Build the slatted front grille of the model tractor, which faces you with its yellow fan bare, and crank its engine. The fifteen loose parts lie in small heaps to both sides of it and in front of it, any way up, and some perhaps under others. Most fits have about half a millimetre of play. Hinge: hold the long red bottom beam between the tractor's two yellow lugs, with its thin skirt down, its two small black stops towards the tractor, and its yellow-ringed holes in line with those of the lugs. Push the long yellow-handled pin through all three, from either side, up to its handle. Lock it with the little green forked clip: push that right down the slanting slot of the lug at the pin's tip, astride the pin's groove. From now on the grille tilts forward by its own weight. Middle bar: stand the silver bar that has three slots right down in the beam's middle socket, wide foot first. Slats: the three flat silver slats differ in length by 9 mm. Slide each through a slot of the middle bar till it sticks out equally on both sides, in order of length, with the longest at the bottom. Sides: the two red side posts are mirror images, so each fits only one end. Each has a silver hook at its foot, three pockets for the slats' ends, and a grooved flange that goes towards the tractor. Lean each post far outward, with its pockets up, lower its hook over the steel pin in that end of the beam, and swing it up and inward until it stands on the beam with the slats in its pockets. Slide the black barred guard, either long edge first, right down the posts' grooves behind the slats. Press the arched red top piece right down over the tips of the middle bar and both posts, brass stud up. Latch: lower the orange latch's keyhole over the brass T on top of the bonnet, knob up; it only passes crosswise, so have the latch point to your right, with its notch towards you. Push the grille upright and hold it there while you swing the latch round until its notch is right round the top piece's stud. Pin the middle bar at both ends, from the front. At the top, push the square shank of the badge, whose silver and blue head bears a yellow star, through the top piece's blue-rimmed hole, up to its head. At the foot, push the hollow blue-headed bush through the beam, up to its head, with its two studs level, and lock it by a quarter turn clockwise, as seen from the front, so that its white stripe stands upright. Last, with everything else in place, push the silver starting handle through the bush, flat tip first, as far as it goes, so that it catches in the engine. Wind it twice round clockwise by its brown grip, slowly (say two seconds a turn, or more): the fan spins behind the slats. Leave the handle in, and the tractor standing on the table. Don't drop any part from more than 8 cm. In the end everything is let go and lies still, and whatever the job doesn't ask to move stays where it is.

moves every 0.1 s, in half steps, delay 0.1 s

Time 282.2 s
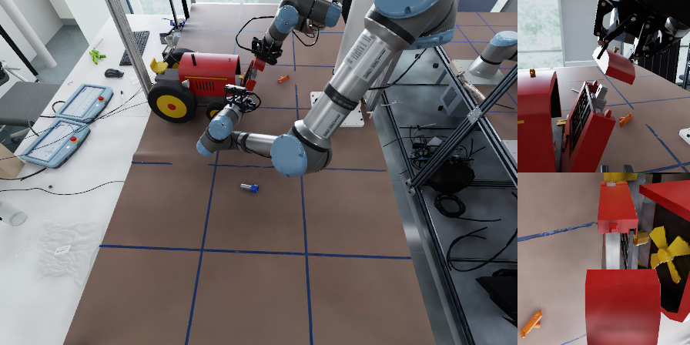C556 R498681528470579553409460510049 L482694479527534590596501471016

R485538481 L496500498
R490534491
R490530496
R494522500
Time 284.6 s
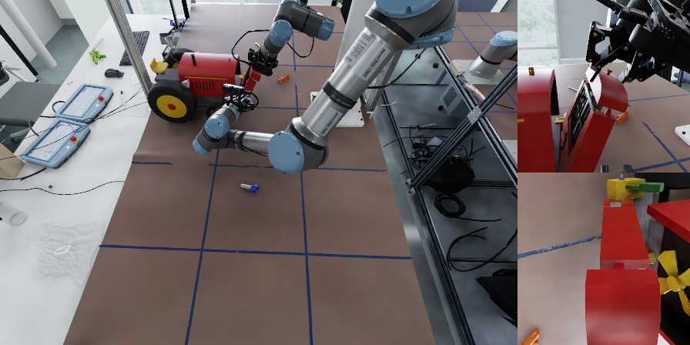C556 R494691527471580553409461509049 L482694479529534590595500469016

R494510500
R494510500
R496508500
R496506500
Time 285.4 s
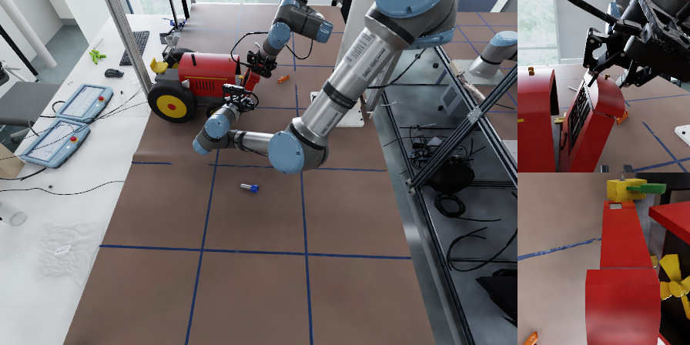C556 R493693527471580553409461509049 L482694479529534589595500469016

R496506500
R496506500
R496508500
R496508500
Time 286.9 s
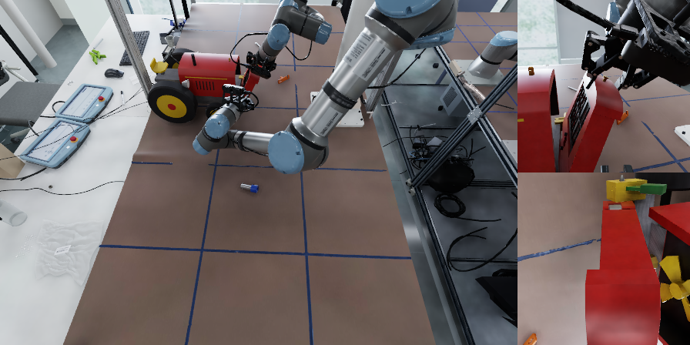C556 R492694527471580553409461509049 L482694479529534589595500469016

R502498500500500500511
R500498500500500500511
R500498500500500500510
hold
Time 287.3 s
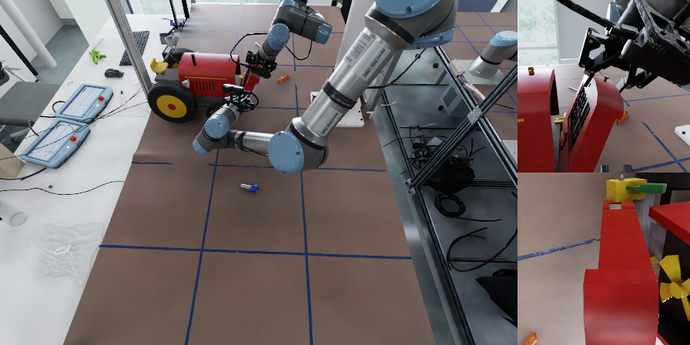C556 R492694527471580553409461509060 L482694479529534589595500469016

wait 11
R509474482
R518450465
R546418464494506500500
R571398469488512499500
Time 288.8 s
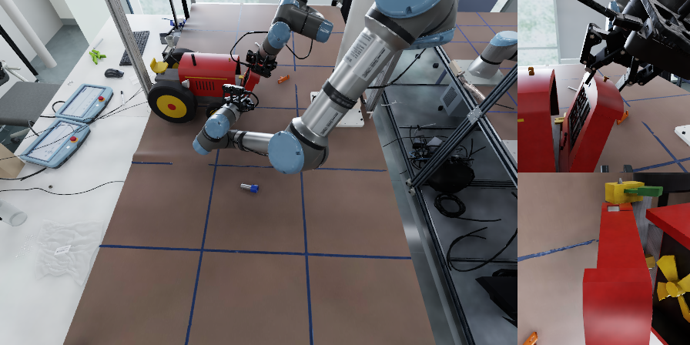C556 R493690524471580553409460510059 L482694479529534589595500469016

R591424524474522497500
R604456577464532496500
R606500625454542494500
R606536657447548491500
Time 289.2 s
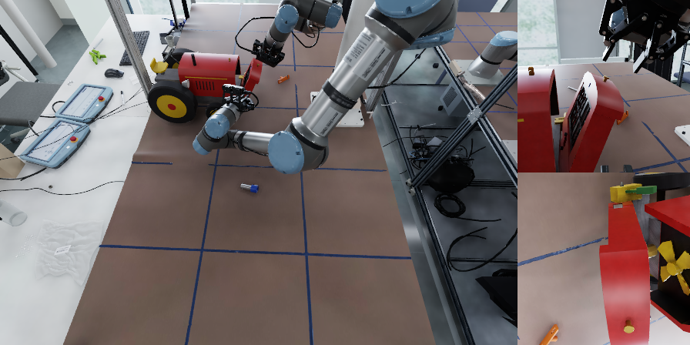C556 R504682527477586546410463523059 L482694479529534589595500469016

R595564672445552489500
R587582676443552487500
R577602672443552485500
R568616667443550483500
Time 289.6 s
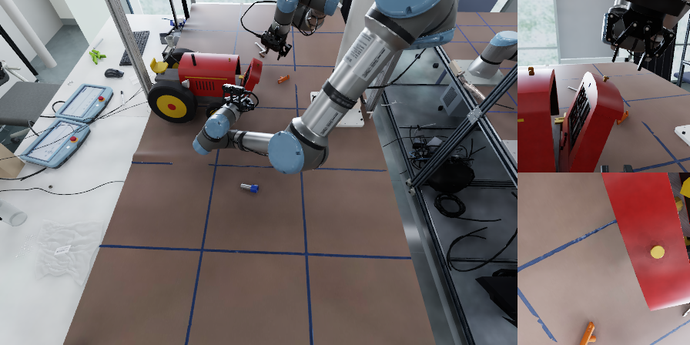C556 R515690548489595528416476549059 L482694479529534589595500469016

R560630659447546481500
R554640654449544478500
R549648648453540478500
R545656642455538478500
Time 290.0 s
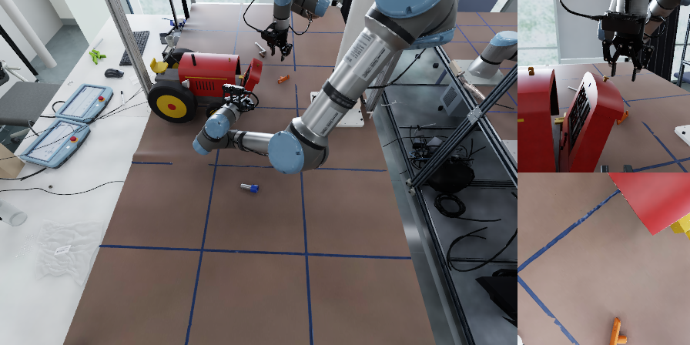C556 R522707566500600507427496568059 L482694479529534589595500469016

R545664632459532478500
R542672622463528478500
R534656588475520483500
R529638557483514489500
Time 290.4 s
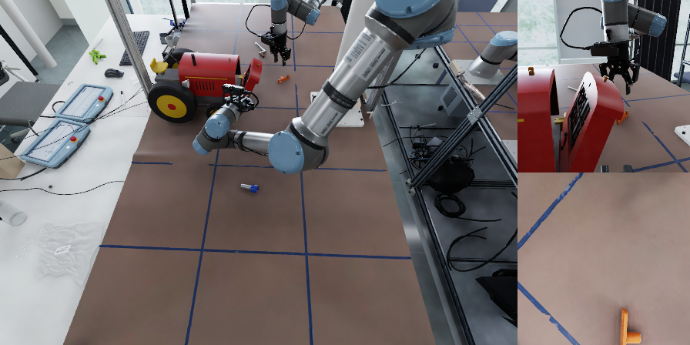C556 R527727580509599489436514576059 L482694479529534589595500469016

R520598533492508494500
R515564517496504496500
R508536510
R506518506
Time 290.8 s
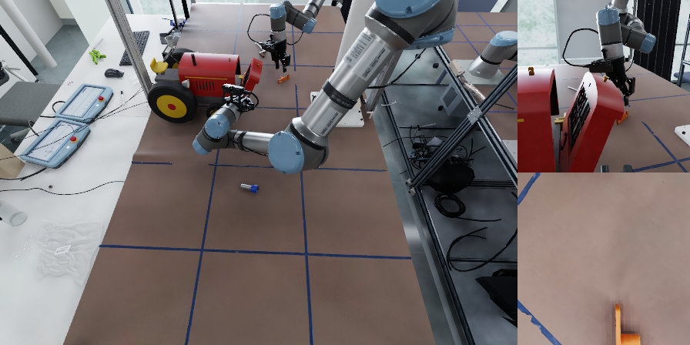C556 R529738584511598485439519577059 L482694479529534589595500469016

R504510504
R504506504
R502504502
hold
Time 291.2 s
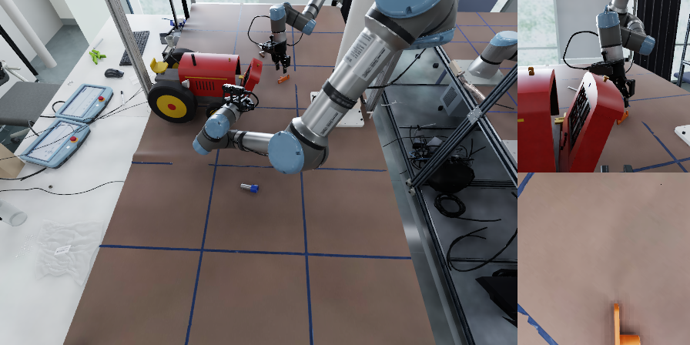C556 R529739585511598485440519577059 L482694479529534589595500469016

hold
hold
hold
R498504496500500500460
R494510492500500500460
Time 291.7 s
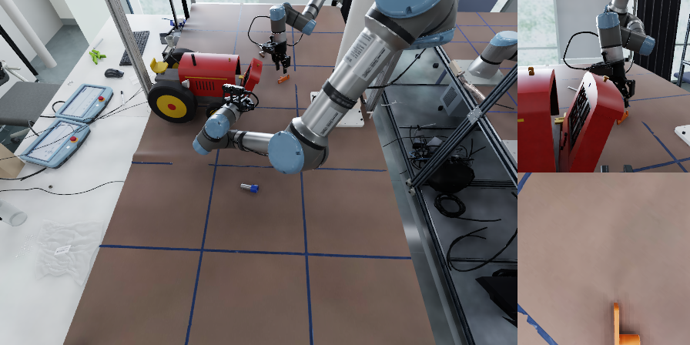C556 R529739585512598485440519577059 L482694479529534589595500469016

R492514490500500502460
R489518487
R487520485500500502469
R487522485500500502485
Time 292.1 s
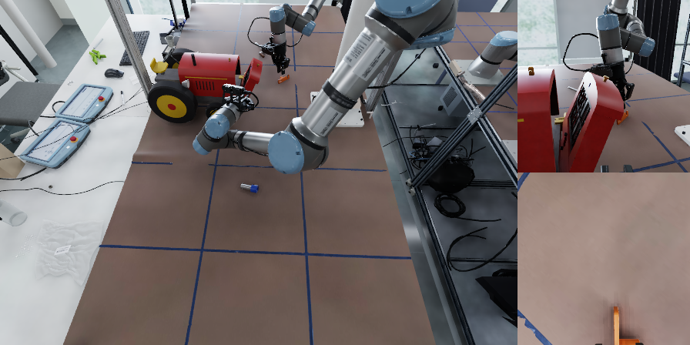C556 R528741584511598485440519578019 L482694479529534589595500469016

R487522485
R487522485
R489522485
R489524485
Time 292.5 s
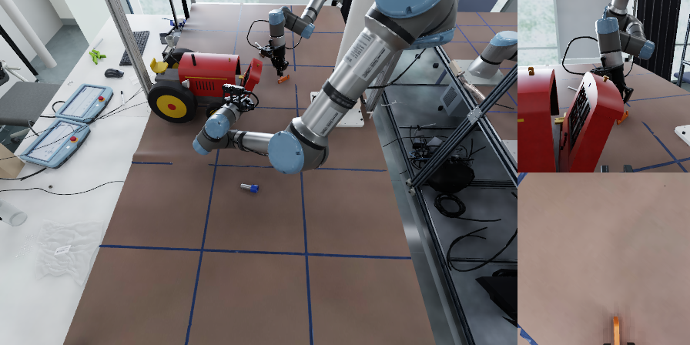C556 R527744582511598485440518578017 L482694479529534589595500469016

R491524486
R493526486
R495526488
R498528490
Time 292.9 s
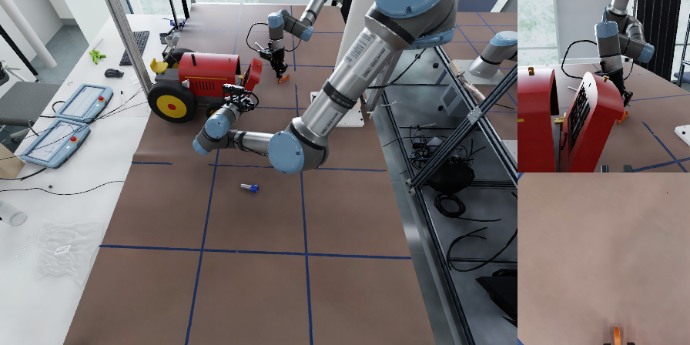C556 R526747581511598485440518578017 L482694479529534589595500469016

R500528492
R500528494
R500524494
R500520494
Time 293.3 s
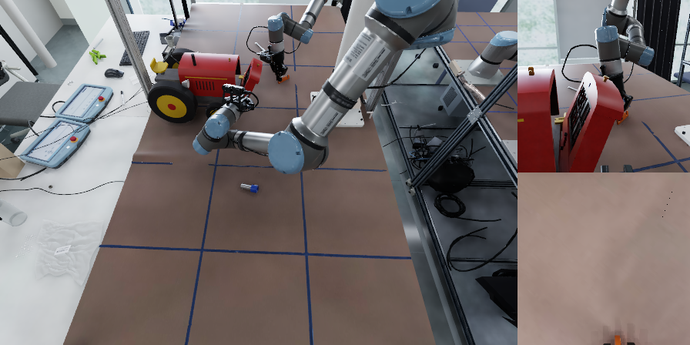C556 R526750580511598486440518578017 L482694479529534590595500469016

R500514496
R500508496
R500504498
hold
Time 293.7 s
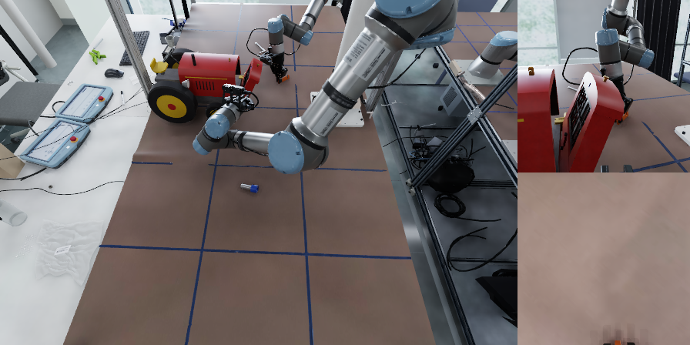C556 R526752580511598486440518578017 L482694479529534590595500469016

hold
hold
R498500498502500500483
R498500498502500500483
R500500498502500500483
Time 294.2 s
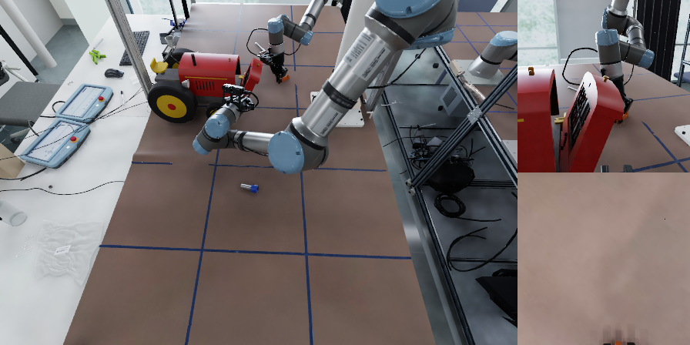C556 R526752579511598486440518578017 L482694479529534590595500469016

hold
R500500500500500500493
R500500502500500500495
R500500502500500500495
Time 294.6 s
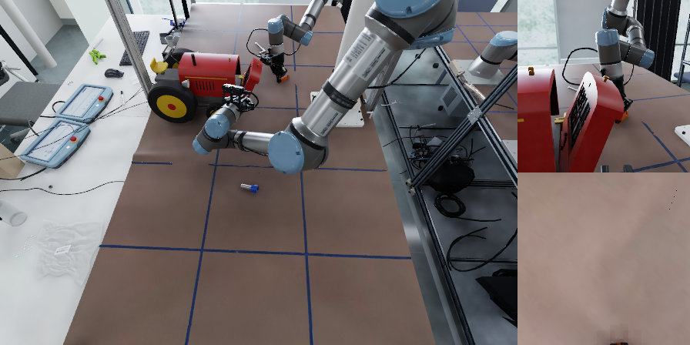C556 R526752579511598486440518578005 L482694479529534590595500469016

R500500502500500500495
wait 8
R500468500 L509486512496494494511
R500434500 L515472523491490486511
R498398496494482508495 L526452543483482477511
R496372492489466517495 L537436558478476469511
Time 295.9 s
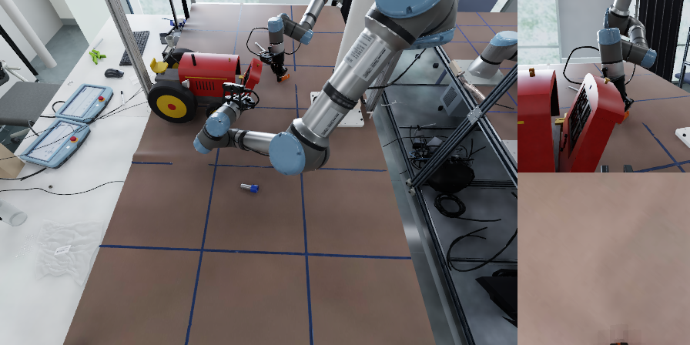C556 R526748579511598486439517577005 L483692480527535589596497472022

R494382490481442529495 L544428572472472463505
R491398488476424537495 L548424580470468459500
R491416486474412545495 L548428588468468458500
R491428482472404549495 L547434592468466458500
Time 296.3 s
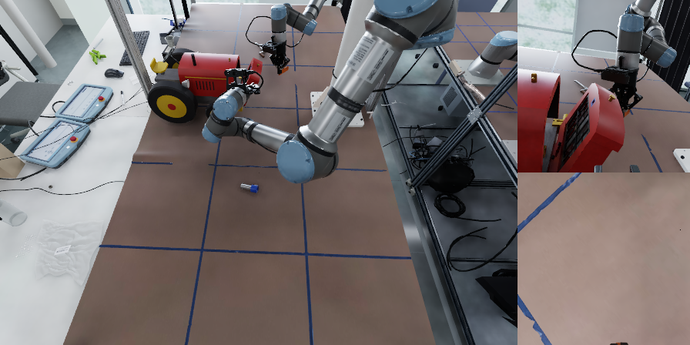C556 R525734578503598480420514558005 L488683490523542588597479485028

R493436480473402555495 L545442596466466460500
R493438480475400557495 L543448600466466462500
R493440480475400561495 L543456602464468462500
R493438480477402565495 L541462604464468464500
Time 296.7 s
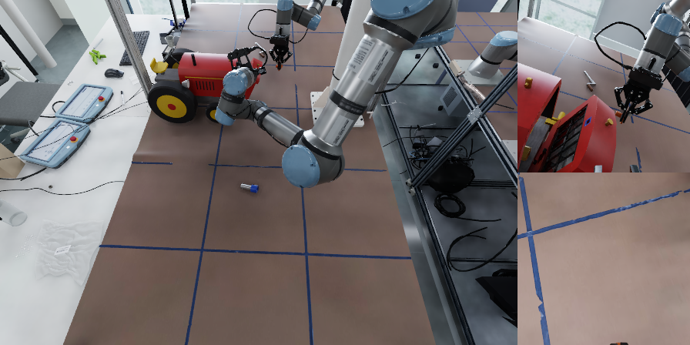C556 R525727576492594468402498520005 L493676502518550584593462502028

R493438480479404569495 L541470606464468464500
R493438480479406571495 L539472610464468466500
R493436480482408575495 L540478612462468466500
R493436480484412577495 L540482614462468466500
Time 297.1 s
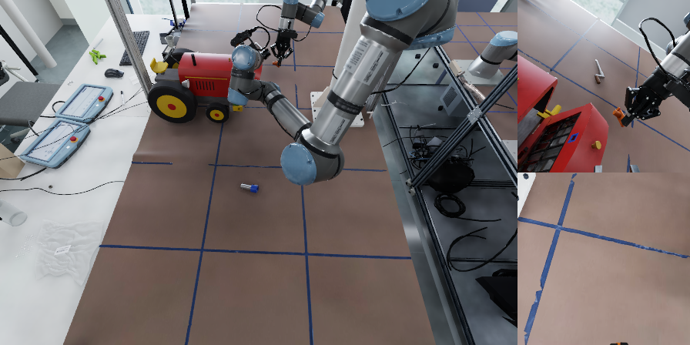C556 R524720574481587454406470482005 L497673515516560578584450521028

R493434480486414581495 L540486614460468468500
R493434480488418585495 L542488616458468468500
R493436482490422589495 L542492616456468468500
R493436482491424593495 L544494618454468470500
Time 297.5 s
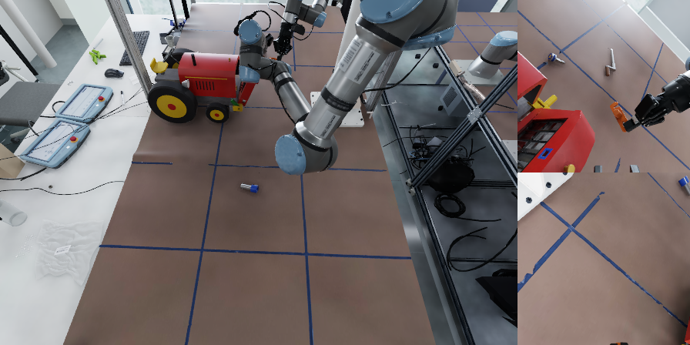C556 R523712572472576441434441455005 L502671529515571569573445541028

R493434482493430596495 L546496620452468470500
R493432482493432598495 L550498622450466470500
R493432482495438602495 L554498623448466470500
R493430482497442604495 L558498623444466471500
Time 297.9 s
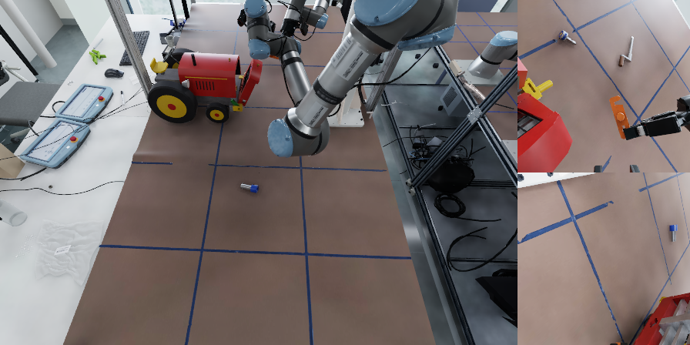C556 R522704569464561429478421443005 L507671544516581556559446561028

R495440486499454592495 L553500608449470474500
R495448488498462578495 L549498592455474478500
R498466492499476554495 L535498562469482485500
R498478494500486534495 L522498539480488491500
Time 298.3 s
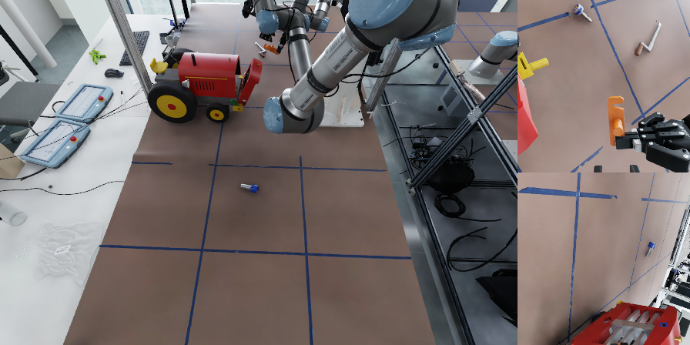C556 R521697568459546421519420444005 L513671556519589541545455577028

R500488496499492518495 L513498521490494494500
R500494498498496508495 L507500512494498498500
R500496498 L502500506
hold
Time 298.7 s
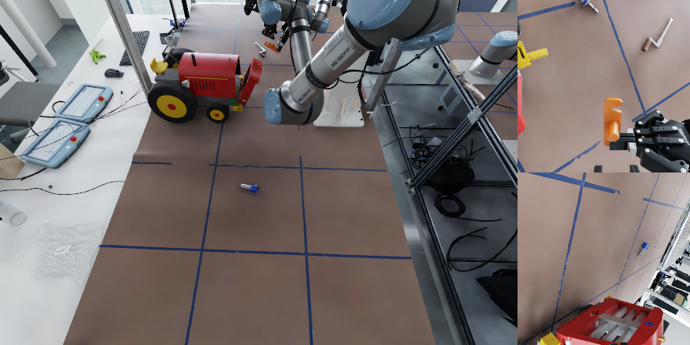C556 R521696568458542420527421445005 L514671559520591537542458580028

hold
hold
hold
hold
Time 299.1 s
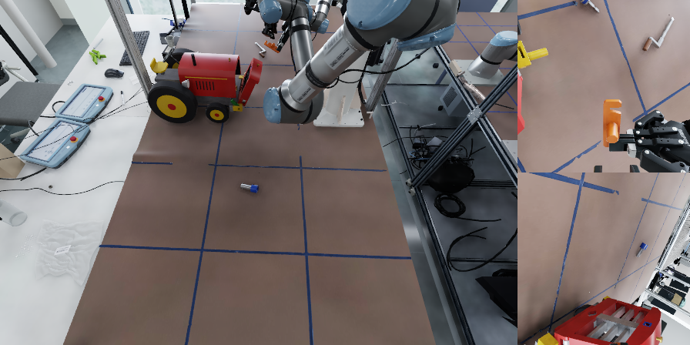C556 R521696567459542419527421445005 L514671559520591537543458580028

hold
L497520512
L493540524500498498500
L492562536
L494576542
L500580544
L506584542
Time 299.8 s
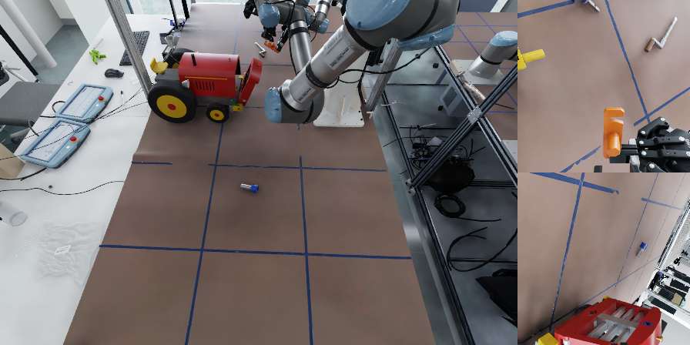C556 R521696567459542419527421445005 L514678564520591537542458581028

L508572534
L509562528
L509546520
L507536516
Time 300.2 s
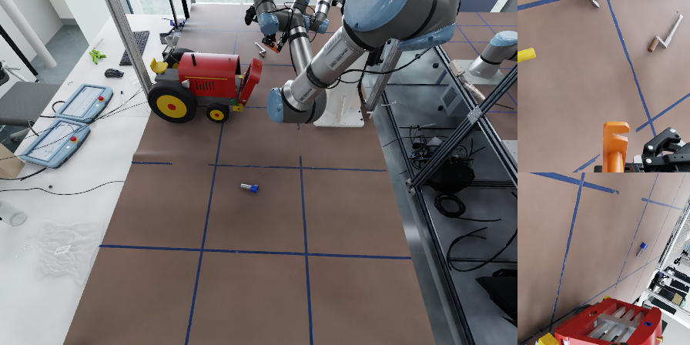C556 R521696567459542419527421445005 L515687568520591537542458581028

L504524510
L502514506
L502508502
L500504500
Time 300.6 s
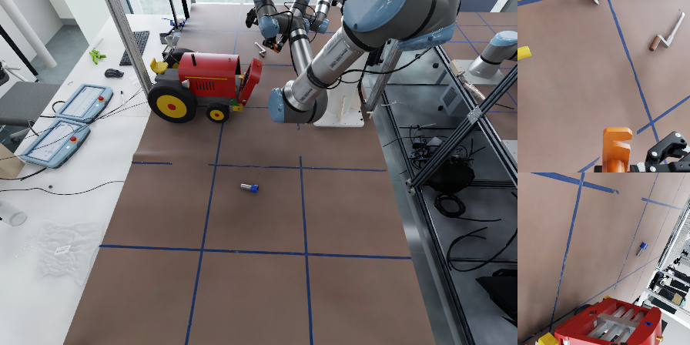C556 R521696567458542419527421445005 L515689569520591537542458581028

hold
hold
L500502500500498500473
L500502500500498500473
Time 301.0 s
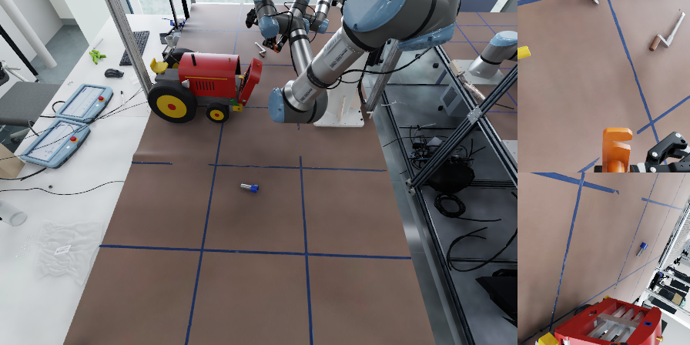C556 R521696567458542419527421445005 L515689569520591537542458581028

L500502500500498500473
hold
L500500498500500500482
L500500498500500500485
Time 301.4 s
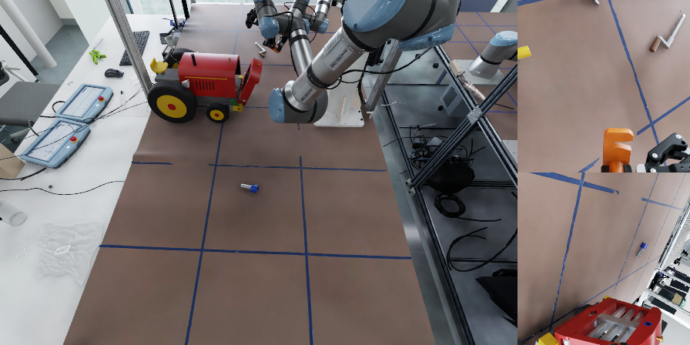C556 R521696567458542419527421445005 L515689569520591537541458581015

L500500498500500500485
L500500498500500500485
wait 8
R500500500500500500514
R500500500500500500510
R500500500500500500510
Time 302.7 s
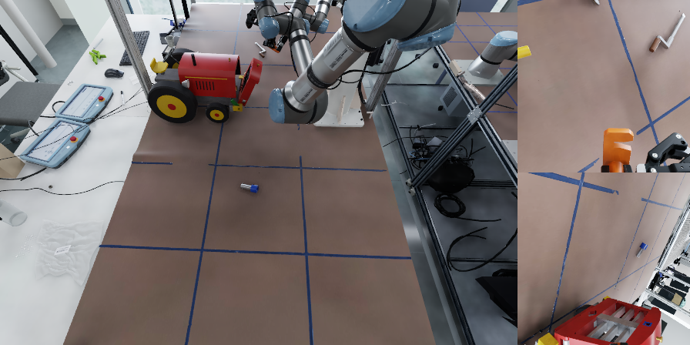C556 R521696567459542419527421445005 L515689569520591537541458581015

R500500500500500500510
R498500500500500500505
hold
hold
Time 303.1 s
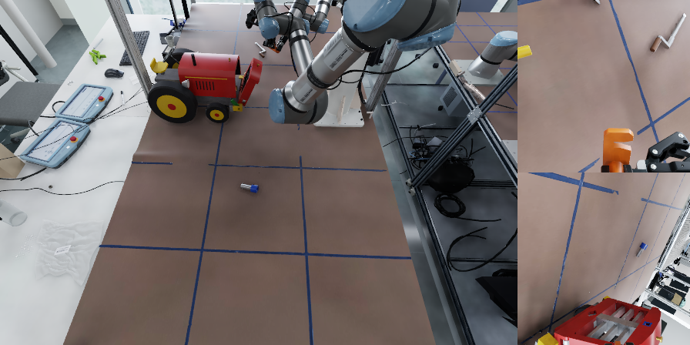C556 R521696567459542419527421445015 L515690569520591537541458581015

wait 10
R515486527
R529472555
R533458568491514484500
R534450572480528469500
R514458547470546451500 L492486492494508506490
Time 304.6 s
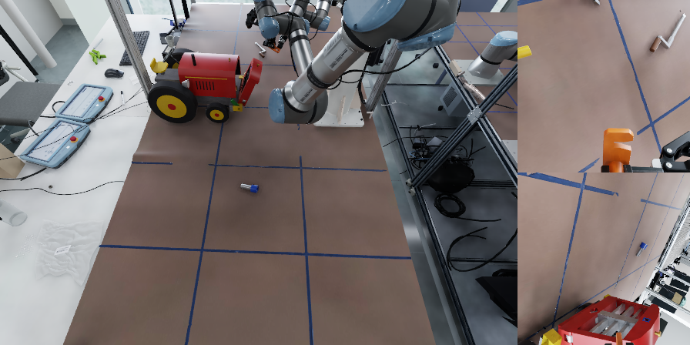C556 R524693573458542420523419446015 L515689569520591537541458581015

R497466520459558436500 L483470485489516513490
R482476497452566428500 L466442470479532523490
R473484481446572425500 L452418458472546531490
R467488474442574425500 L435406445466556536490
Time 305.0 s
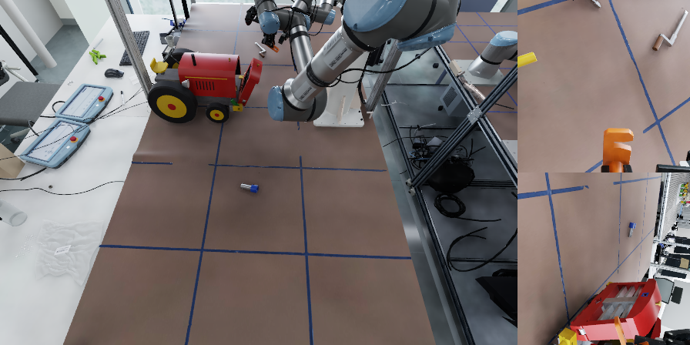C556 R523689576449541424488410459015 L512685567517594530550465579015

R464490468438574425500 L425402438460564536490
R464490466434574427500 L412408430458568532490
R464490466432574429500 L404416425453570528490
R464490466429574431500 L394430421451572522490
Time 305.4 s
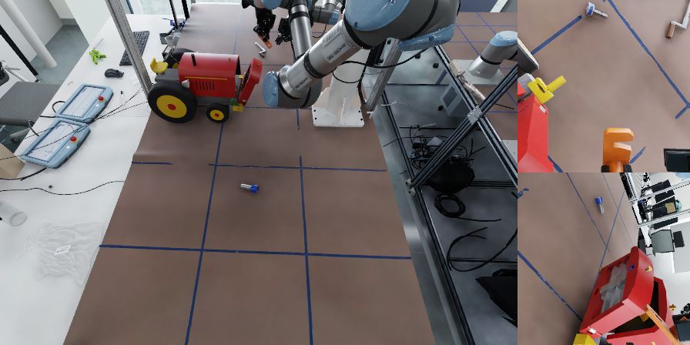C556 R519688572439540431452413492015 L503674559508599511573487567015

R464490466427574434500 L388442419449572517490
R464490466423574436500 L382454422446572511490
R464488466421572438500 L380466422446572505490
R462488464417572442500 L378478426446572497490
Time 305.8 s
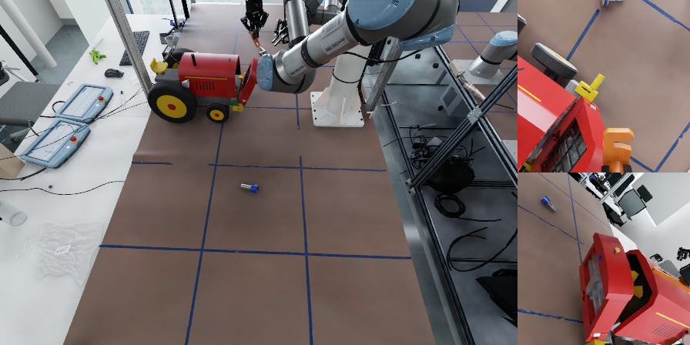C556 R514687568430538440434433535015 L489668550500599488590505543015

R462488464415570444500 L376490428446572493490
R462490464411570448500 L379502432443570485490
R462492466411570450500 L379510434443570481490
R468494470422560458500 L395512443451558480490
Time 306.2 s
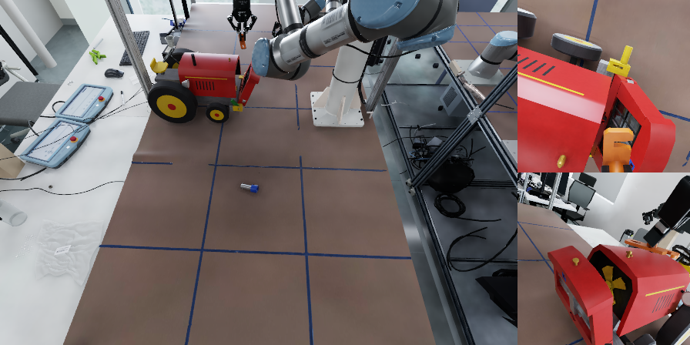C556 R509685564422536449438468572015 L474667542497594466599508512015

R473494475432550465500 L412512452457550482490
R483496483453534476500 L438524467471534487490
R489498489471522485500 L463534480482520493490
R496498494484512493500 L479540489490512496490
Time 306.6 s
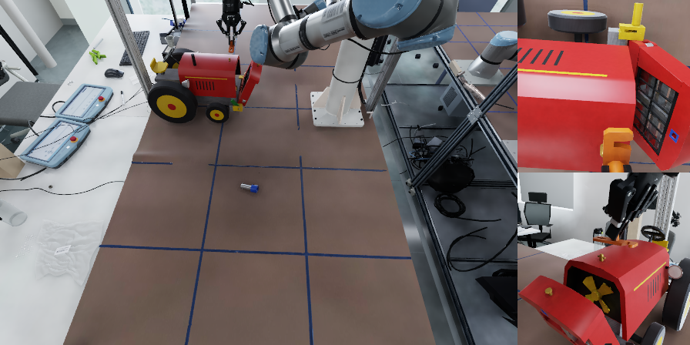C556 R506685561417534456452497588015 L464670536495588452600501493015

R498500496492506496500 L490542496496506498490
L498538500
L500534500
L500528496
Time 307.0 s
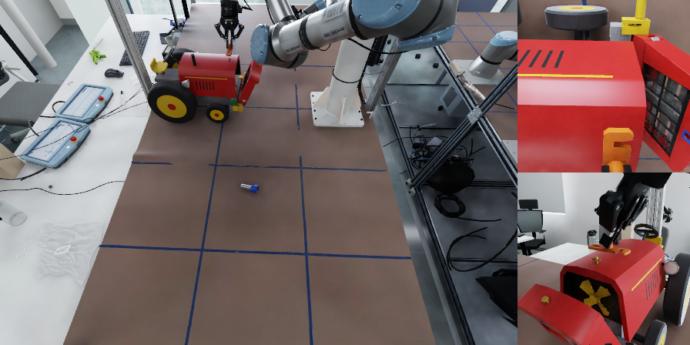C556 R506685561417534457454501589015 L463673536495587451600501490015

L502520498
L502514498
L502510498
L502508498
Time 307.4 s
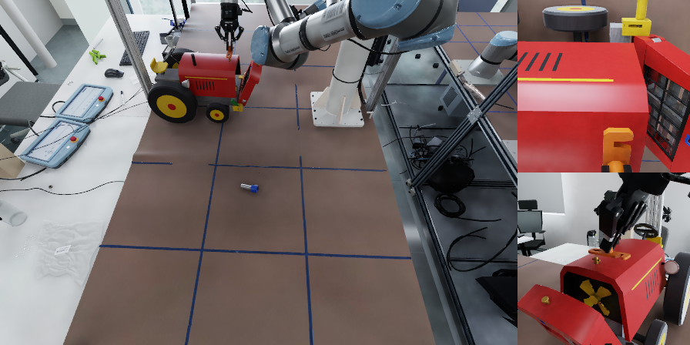C556 R506685561416534457454501589015 L463675536495587451599500490015

L502508498
L502506498
L502504498
hold
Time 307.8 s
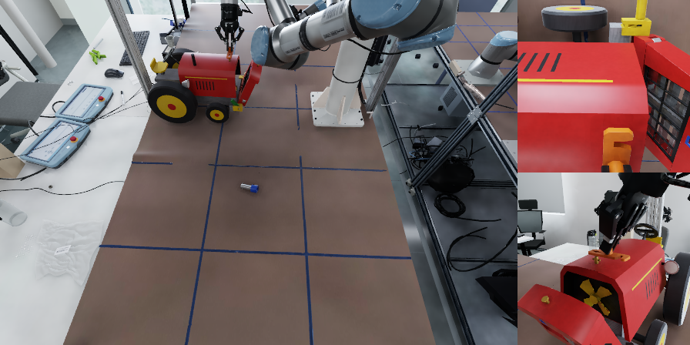C556 R506685561416534457454501589015 L463676536495587451599500490015

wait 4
L500498500
L498500500
L498506500
L498510500
L498514500
L500516500
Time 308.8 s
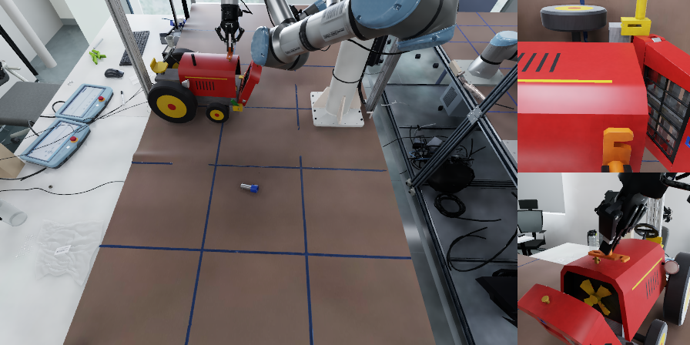C556 R506685561417534457454501589015 L463676536495587451599500490015

L500516500
L500516500
L500514500
L500512500
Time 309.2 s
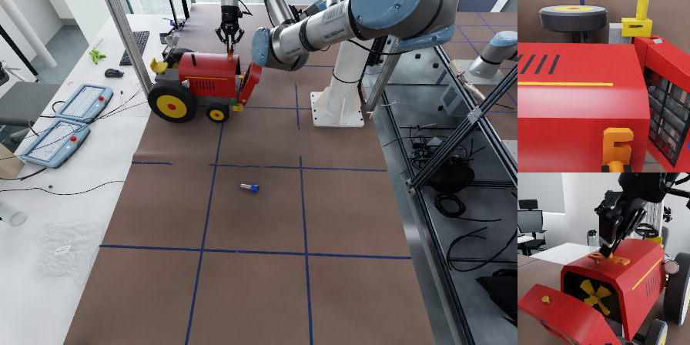C556 R506685561417534457454501589015 L463678536495587451599500490015

L500512500
L500512500
L500512500
L500510500
